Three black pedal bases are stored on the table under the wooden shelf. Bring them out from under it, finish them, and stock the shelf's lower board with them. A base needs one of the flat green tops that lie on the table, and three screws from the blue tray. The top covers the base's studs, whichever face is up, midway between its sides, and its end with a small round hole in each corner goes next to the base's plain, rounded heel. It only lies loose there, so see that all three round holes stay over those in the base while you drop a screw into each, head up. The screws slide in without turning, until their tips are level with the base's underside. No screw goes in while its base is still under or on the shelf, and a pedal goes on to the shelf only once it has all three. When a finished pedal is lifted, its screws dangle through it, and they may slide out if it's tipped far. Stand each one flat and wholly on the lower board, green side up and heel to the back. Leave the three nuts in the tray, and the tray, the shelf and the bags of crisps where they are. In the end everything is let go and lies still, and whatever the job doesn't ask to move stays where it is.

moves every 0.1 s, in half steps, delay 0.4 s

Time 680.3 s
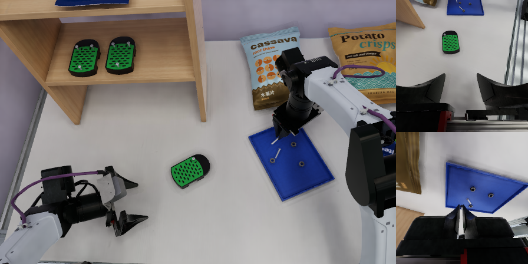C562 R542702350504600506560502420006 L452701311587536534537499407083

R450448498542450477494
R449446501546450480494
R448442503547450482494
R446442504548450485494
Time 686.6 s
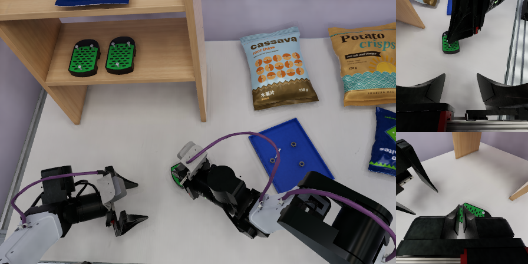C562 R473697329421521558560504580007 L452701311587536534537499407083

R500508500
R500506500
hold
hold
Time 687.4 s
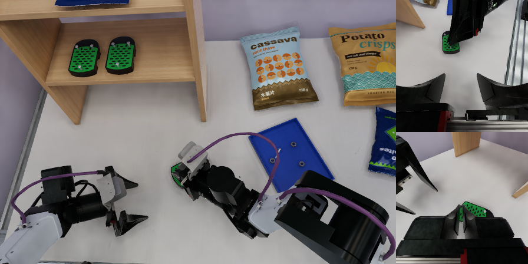C562 R473699328421522557560507580007 L452701311587536534537499407083

R500502500
R498504501
R498504501
R500504500
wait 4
R502506499498500496494
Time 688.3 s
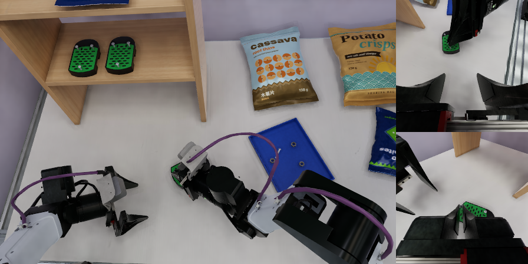C562 R472699329421522557560508580007 L452701311587536534537499407083

R502510499
R502514499
R502518499
R502520499497500495494
R503518501
R502516499
R502518499497500495494
R503518501497500495494
R503510501
R503508501
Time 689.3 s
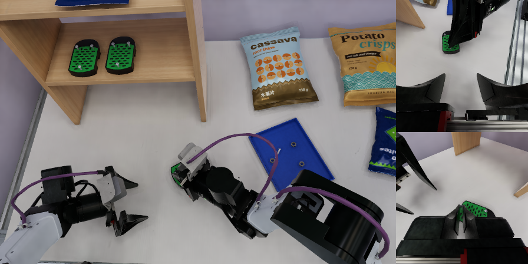C562 R472701329421522557560508580007 L452701311587536534537499407083

R503508501
R503508501
R503508501
R503508501
R503508501
R503506501
R503504501
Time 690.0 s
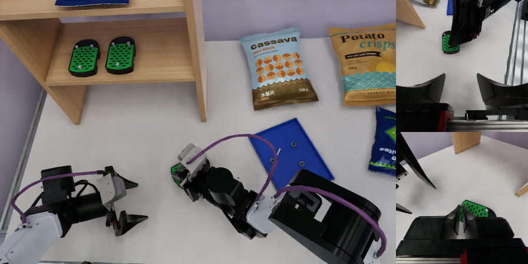C562 R472702328421523557560508580007 L452701311587536534537499407083

R502504499
hold
hold
hold
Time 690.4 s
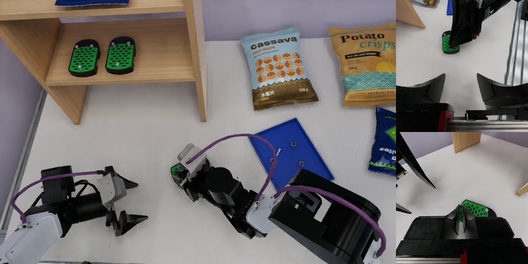C562 R472703328421524557560507580007 L452701311587536534537499407083

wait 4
R502504499
R503506501
R502506499
R502506499
R502506499499500498514
R502506499499500498510
R503502501499500498509
R501494502
R499490503
R499490503
R499474503503500505500
R498458501504500509500
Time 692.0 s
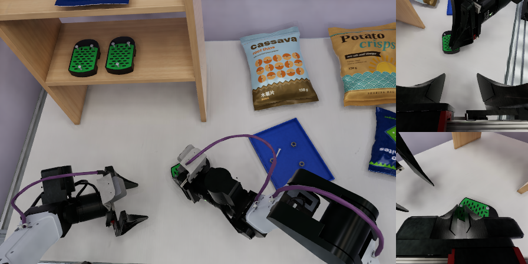C562 R473705328422527557560507580017 L452701311587536534537499407083

R509432505506506508500
R519408506506510508500
R537416513498522496500
R554444516488530486500
R571488517476538474500
R578518518469542468500
R580522518464544468500
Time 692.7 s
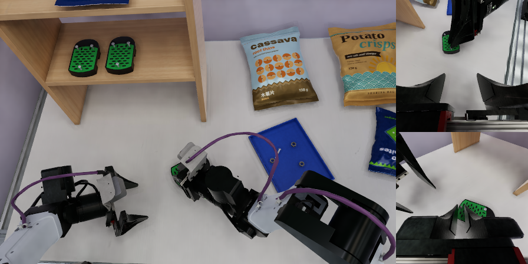C562 R473699329423525558561507579017 L452701311587536534537499407083

R580512523464546471500
R582502522464546476500
R585500523464548476500
R588502519462548476500
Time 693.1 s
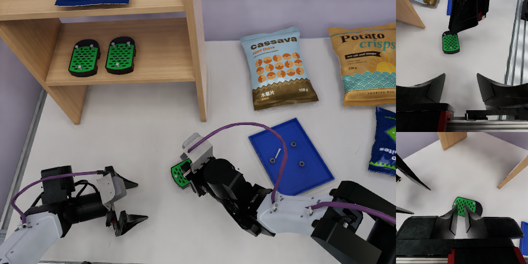C562 R481695330435538566572504569017 L452701311587536534537499407083

R588504515460548477500
R588504512459546480500
R591506509459546480500
R592512506457546481500
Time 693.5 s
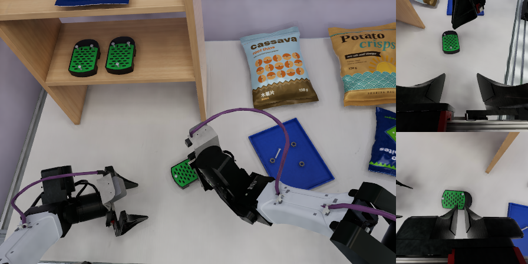C562 R490697332454557568584504554017 L452701311587536534537499407083

R590518502455546482500
R589526501451546482500
R589532496449546483500
R587530491447544488500
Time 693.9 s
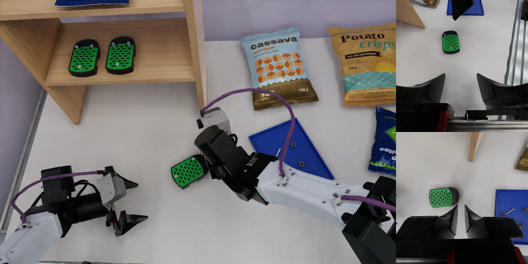C562 R500696335472572563593504537017 L452701311587536534537499407083

R583526488446542491500
R580522485446542495500
R576520487445542498500
R576518483445540500505
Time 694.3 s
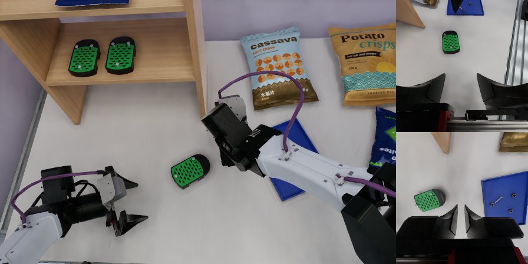C562 R511697338490585552599502516017 L452701311587536534537499407083

R573516482445540502505
R572514478445540505500
R567510478445538507500
R547506473458530505500
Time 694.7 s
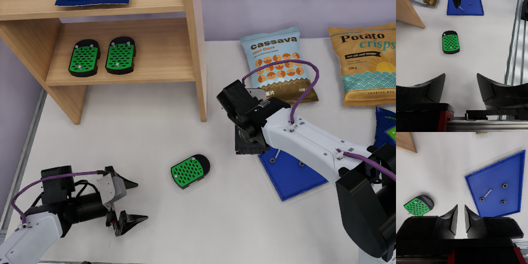C562 R522699341500594534600502496017 L452701311587536534537499407083

R540508472461526506500
R534506470465524506500
R530506479466522508500
R526506481471520505500
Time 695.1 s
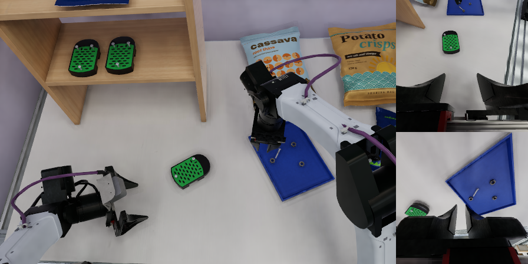C562 R532701343501599513597502478021 L452701311587536534537499407083

R524508481477516503500
R516510479480514501500
R513512480483512502500
R509516482483510502500
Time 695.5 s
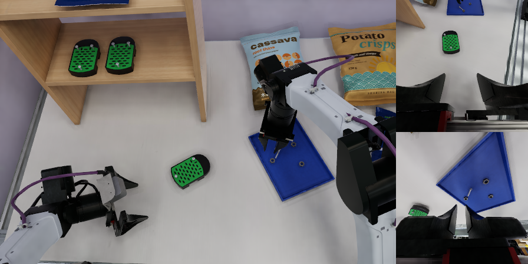C562 R536702342498600501595502469021 L452701311587536534537499407083

R513516485483512502500
R513514485485512501500
R512508488487510502500
R509502487489508501500
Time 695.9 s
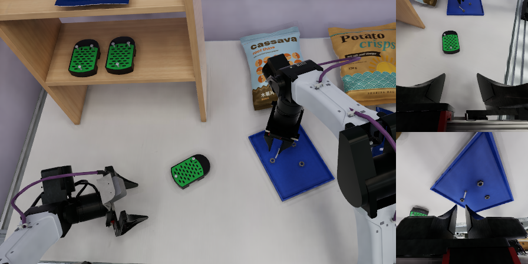C562 R539704342497600496594501465021 L452701311587536534537499407083

R506500486489508501500
R505500487491506500500
R506500486491506500500
R506500486491506500500
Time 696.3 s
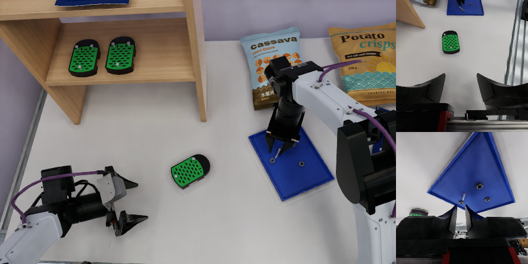C562 R540706342496600493593501463021 L452701311587536534537499407083

R506500486490506498500
R505500488493506499500
R503500492495504498500
hold
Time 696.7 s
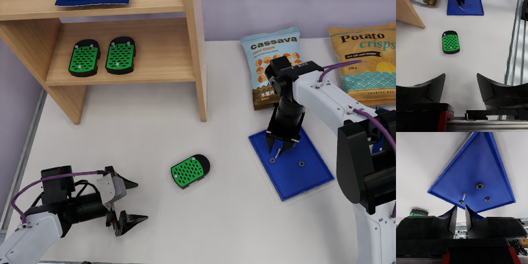C562 R540706342495600493593502463021 L452701311587536534537499407083

hold
hold
hold
hold
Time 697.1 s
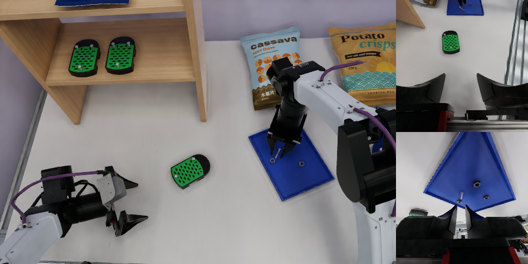C562 R541706340496599489592499460021 L452701311587536534537498407083

R505506515503502501500
R511510526503506501500
R514512529503508501500
R515516526500508500500
R512514521500508500500
